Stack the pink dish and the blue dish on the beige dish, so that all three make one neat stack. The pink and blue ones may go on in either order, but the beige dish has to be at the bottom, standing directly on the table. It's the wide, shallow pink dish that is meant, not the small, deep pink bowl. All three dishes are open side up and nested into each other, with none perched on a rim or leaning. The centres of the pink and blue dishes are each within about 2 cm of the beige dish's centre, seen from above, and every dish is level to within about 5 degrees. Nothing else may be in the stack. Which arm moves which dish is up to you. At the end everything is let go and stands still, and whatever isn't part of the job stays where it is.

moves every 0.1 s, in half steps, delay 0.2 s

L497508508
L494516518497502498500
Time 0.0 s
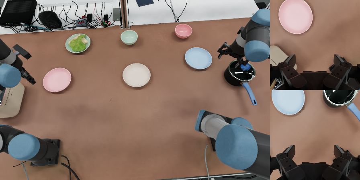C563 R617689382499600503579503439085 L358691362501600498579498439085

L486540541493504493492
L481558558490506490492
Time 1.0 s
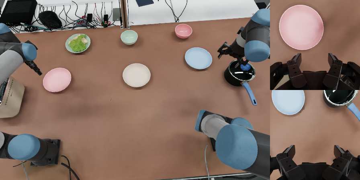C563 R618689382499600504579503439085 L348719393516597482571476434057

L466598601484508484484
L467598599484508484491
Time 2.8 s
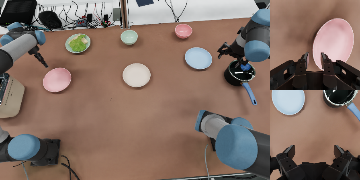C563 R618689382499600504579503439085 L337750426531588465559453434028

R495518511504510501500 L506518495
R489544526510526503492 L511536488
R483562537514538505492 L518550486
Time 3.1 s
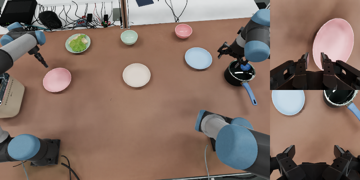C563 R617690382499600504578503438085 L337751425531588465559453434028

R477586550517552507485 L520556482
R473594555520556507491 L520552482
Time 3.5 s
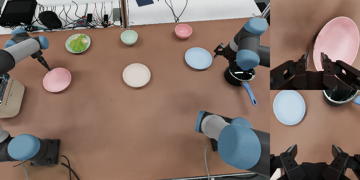C563 R615701389499599514561512422073 L340759423531589465559453434028

R474600558520560507484 L508514496498500499482
R475600556520560507491 L504508498498500499482
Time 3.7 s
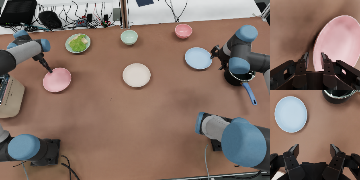C563 R612710395500598521545519413065 L341762421531589465559453434028

R475600556520558507485 L503502500500500500473
R475600556520558507492 L502502501500500500488
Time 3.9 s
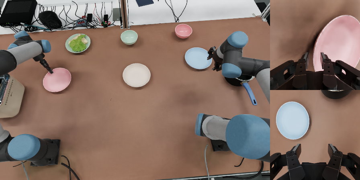C563 R610718400502596527527525407056 L341763421531588465559453434020

R475602556520560507485 L502500501500500500491
R475600556520560507491 L502498501500502500493
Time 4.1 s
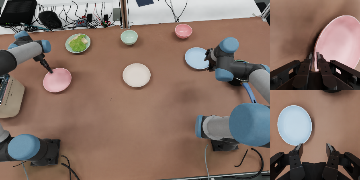C563 R608727406506594533510532406048 L341763421531588465559453434008

R479592551520554507486 L500484500500502500493
R480584545518550506494 L500470500500500500493
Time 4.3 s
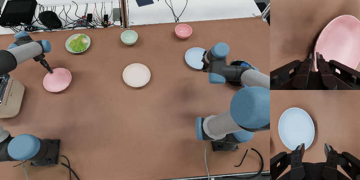C563 R606736411510592537491538408041 L341763421532588465559453435007

R486562530512536504493 L502436501
R489544519506524502500 L500414503
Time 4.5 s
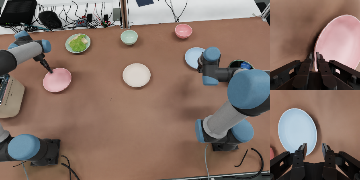C563 R604744416515590541475544414033 L341762421531588464559452434007

R494518508502508501500 L499416504
R498508503 L499438504
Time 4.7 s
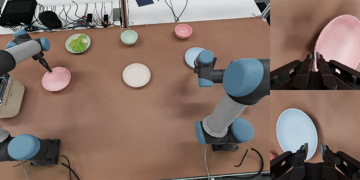C563 R602749419519589542465546419029 L342757421531588464559452435007

L500468503
L500482503
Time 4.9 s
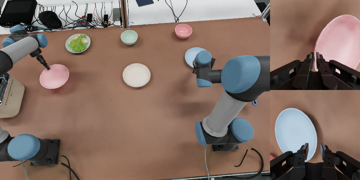C563 R602751419520588542463547420028 L342750421531588464559452435007

L499492502
L499492502
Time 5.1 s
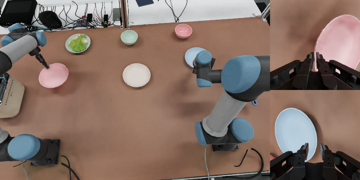C563 R602751419519588542463547420028 L342748421531588464559452435007

L500492503
L500494503
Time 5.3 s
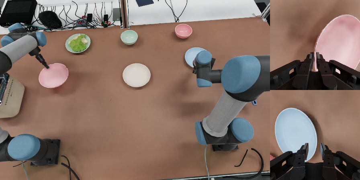C563 R602751419519588542463547420028 L342748421531588464559452435007

hold
hold
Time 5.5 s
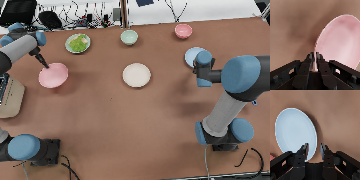C563 R602751419519588542463547420028 L342747421531588464559453435007

hold
hold
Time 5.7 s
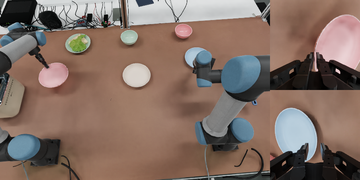C563 R602751419519588542463547420028 L342747421531588465559453435007

R502508504 L513498499500498500493
R503516507 L527498497500494500493
R508536513 L562494492502486501493
R509548519 L589492489502478501493
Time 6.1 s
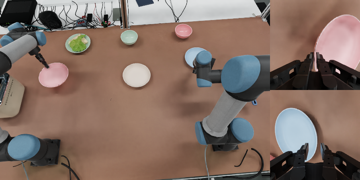C563 R602751420519588543463547420028 L343747421532588465559453435007

R512552521 L625488486500472500493
R508544520 L641488485500468500493
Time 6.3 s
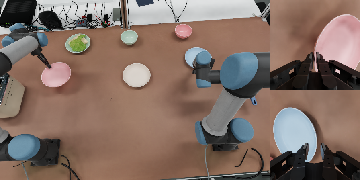C563 R603754421520588543463547420028 L348746421533588467563453438007

R507532515 L653490481500466500493
R504524512 L652490480500464500493
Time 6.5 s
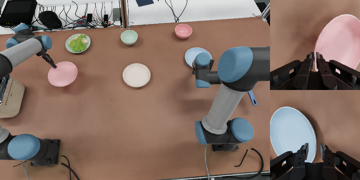C563 R604759423520588543463547420028 L359745420536588470568453444007

R503512507500500500482 L650492481500464500493
R501506506500500500482 L650494481500464500493
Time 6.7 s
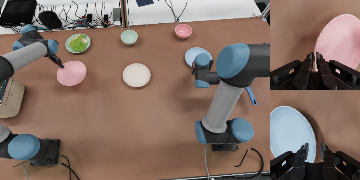C563 R604762424520588542463547420028 L373744418539589475574454451007

R500502503500500500474 L650498481500464500493
R499502502500500500489 L652500480500464500493
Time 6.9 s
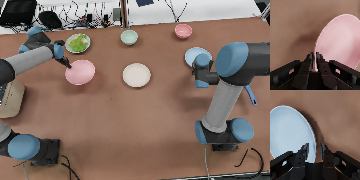C563 R605762424520588543463547420019 L386743417542589479579454460007

R499500502500500500491 L652500480500466500493
R500498500500500500493 L652502480500470500493
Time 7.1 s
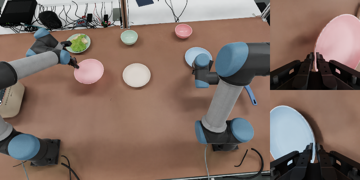C563 R605763424520588543463547420008 L400743415544589484583454469007

R500484500500500500493 L649504480498470499493
R500470500500500500493 L649508480500470500493
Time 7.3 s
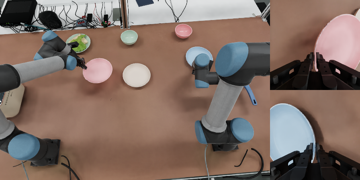C563 R605763424520588543463547420007 L414742414545589489586454478007

R500438500 L649512480499470502493
R499416502 L649514480499472502493
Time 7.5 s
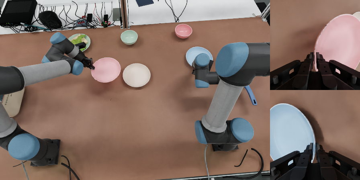C563 R605761424520588542463547420007 L427742412547588494587453486007

R499420502 L649518480497472500493
R499440502 L649520480499470502493
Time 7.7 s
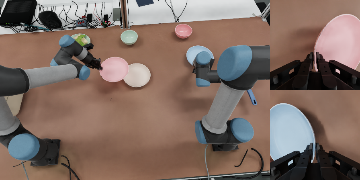C563 R605756424520589542463546420007 L441742411547588498588453494007

R500470500 L635520483499474502493
R499484502 L618518486499476502493
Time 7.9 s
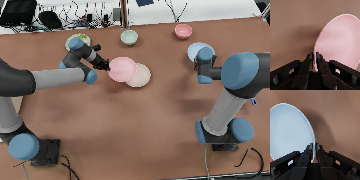C563 R605749424520589542463546420007 L454743409547588502588453502007

R499496502 L582516492500484500493
R499496502 L556514493500488500493
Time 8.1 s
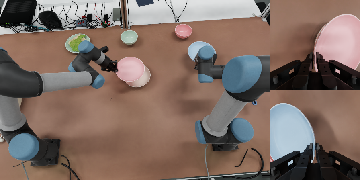C563 R605747424520589542463546420007 L466744408546589506588453510007

R499496502 L524512497
R499496502 L511510498
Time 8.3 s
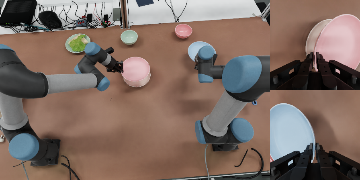C563 R605747424520589542463547420007 L473745407546588508587453514007

L501508498
L501508498
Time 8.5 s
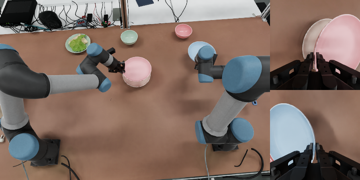C563 R604747424520588542463547420007 L475745407546588509587453515007

L500508500
L500506500
hold
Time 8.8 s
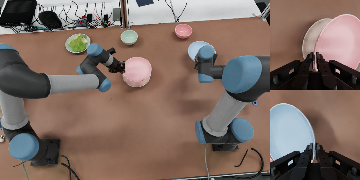C563 R604747424520588542463547420007 L475745407546588509587453516007

hold
hold
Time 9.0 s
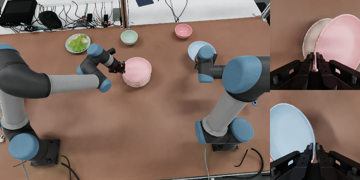C563 R604747424520588543463547420007 L476746407546588509587453516007

L498510499
L498518499
L496536499500500503493
L494546498
L494546498
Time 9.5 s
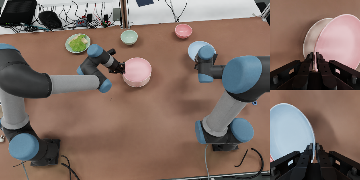C563 R604747424520588543463547420007 L475748407546588509587453515007

L495538497
R489498495500498500493 L497526498
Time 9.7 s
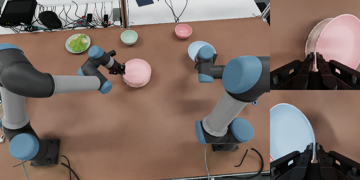C563 R604747424520588543463547420007 L475752407545589509587454515007

R477494491500494500493 L497522498
R443488480500486500493 L497512498
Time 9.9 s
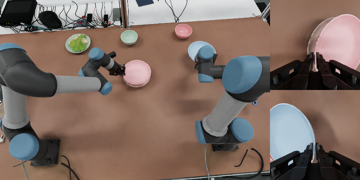C563 R604747424520588543463547420007 L475755407545589509588454515007

R418486471498480499493 L497508498
R384482457498472499493 L497502498499502502521
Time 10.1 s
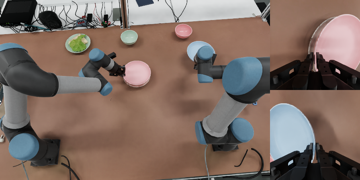C563 R602746424519588543465547419007 L475756407545589509588454515007

R370482452498468499493 L498502499499502502521
R359482447498466499493 L498500499499500502521
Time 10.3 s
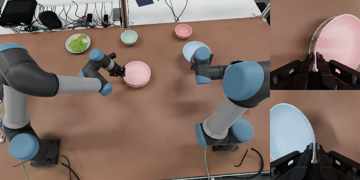C563 R594744421516588544470547417007 L475756407545589509588454515007

R359486447500466497493 L499498502500500500511
R359488447500466497493 L493488500
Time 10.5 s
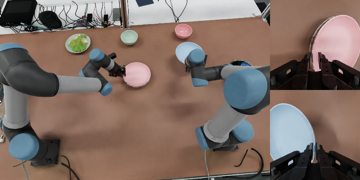C563 R582742417512588545479547414007 L475757406544589509588455515023

R359490449500464497493 L490478497
R359494449497466498493 L476452495
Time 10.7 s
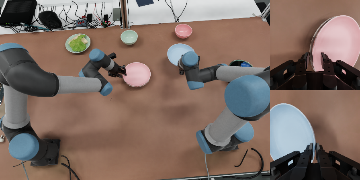C563 R569741412508588546489547412007 L474757406544589509588455515028

R359500449497468498493 L465434495
R359504449498472499493 L443418491500498500507
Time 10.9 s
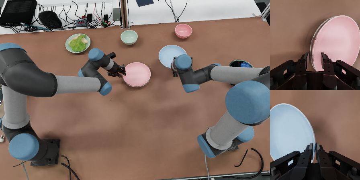C563 R556740407503588547499547412007 L473755406544589509588455515028

R358508448498472499493 L429418486500498500507
R359512449498472499493 L407420483500500500519
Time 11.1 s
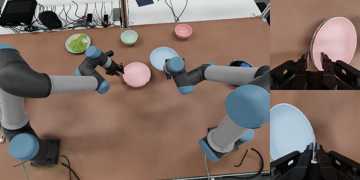C563 R543739403499589546508546412007 L470749406544589509588455515028

R359516449498472496493 L391422481500500500513
R376518454500474497493 L380424479500500500525
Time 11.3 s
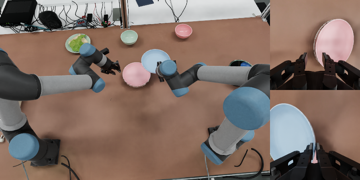C563 R530739398495589546516546413007 L463742404544589509588455515035

R388518457500478497493 L380426479500500500514
R425516471498484499493 L381428477500500500525
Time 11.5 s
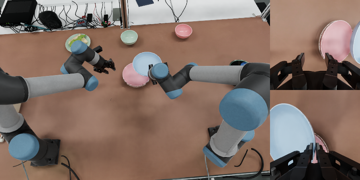C563 R518740394492589545523546414007 L453735403544589509588455515047

R445512481498490499493 L380428479500500500514
R479510492 L393436481500500500521
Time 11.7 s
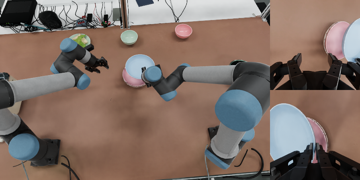C563 R508741390489589545529546416007 L443729401544589509588455515060

R491508496 L408444484500500500510
R501508498 L439462489500500500511
